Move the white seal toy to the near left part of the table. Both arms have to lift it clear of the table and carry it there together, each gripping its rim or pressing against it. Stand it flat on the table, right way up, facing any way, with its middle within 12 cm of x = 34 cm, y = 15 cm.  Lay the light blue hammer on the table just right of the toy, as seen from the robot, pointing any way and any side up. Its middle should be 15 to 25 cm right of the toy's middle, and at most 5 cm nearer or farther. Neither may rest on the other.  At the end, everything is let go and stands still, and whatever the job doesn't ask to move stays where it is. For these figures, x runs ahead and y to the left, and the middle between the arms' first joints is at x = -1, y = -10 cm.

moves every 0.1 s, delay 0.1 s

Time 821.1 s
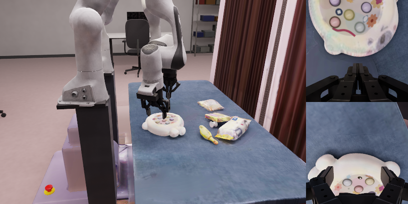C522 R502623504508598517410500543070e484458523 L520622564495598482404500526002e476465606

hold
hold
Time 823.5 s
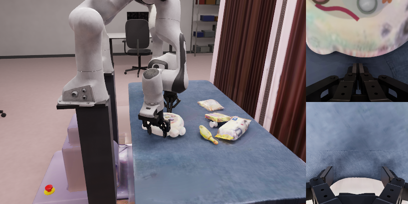C522 R503649505509598517410500544070e499483533 L522647566495598483404500527002e488487604

R499500502 L498500497
hold
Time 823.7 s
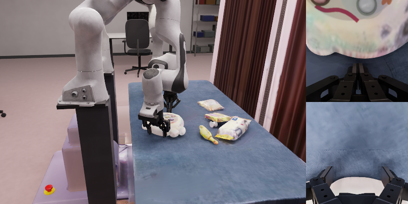C522 R503649505508598517410500543070e499483533 L521647565495598482404500527002e488487604

hold
hold
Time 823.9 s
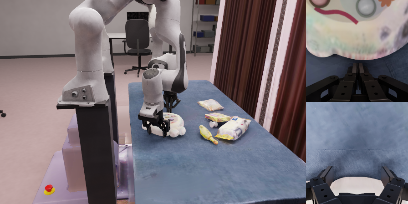C522 R503649506508598517410500543070e499483533 L521647565495598482404500527002e488487604

hold
R502500504 L499500496
